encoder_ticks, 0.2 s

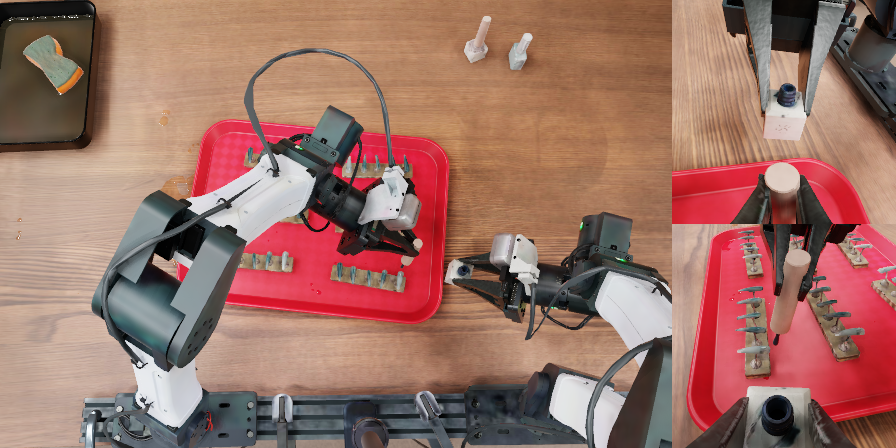R joints -17 77 21 -34 -67 -85, 187 -152 83, 29 87 -39, 94 -34 -6, 28. L joints -32 112 66 -33 64 63, 223 -72 105, -41 -81 -41, -91 35 22, 13. Camera 20 34 891, 29 -1 -96, -3 -100 0
1855,2920,2291,1666,1286,1079,28,1679,3319,2802,1677,2779,2761,13

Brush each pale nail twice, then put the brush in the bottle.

1855,2920,2291,1666,1286,1079,0,1658,3255,2876,1605,2782,2744,0
